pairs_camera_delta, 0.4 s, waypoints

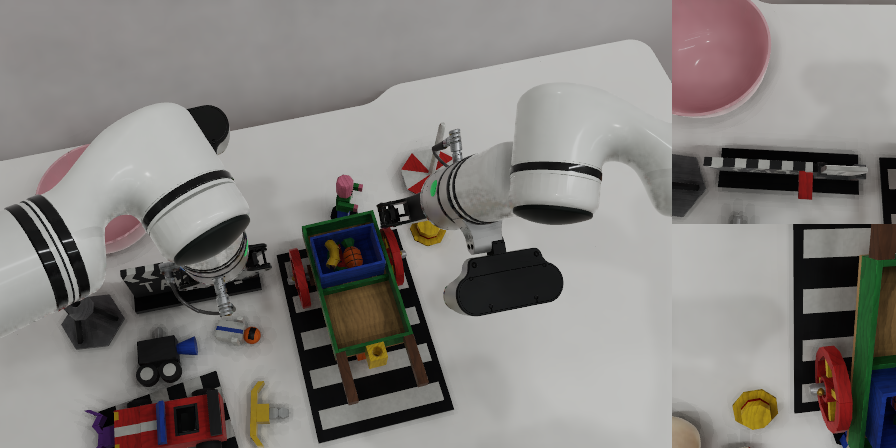R 75 -11 771, -22 8 97, -96 17 -23, 21. L -112 53 716, -7 22 97, 97 -23 12, 11. Camera 804, 0 -46 -89

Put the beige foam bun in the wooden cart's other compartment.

R: position x=+121 y=-36 z=+46 rotation rx=+7.0 ry=+8.2 rz=+2.6 grip=-1
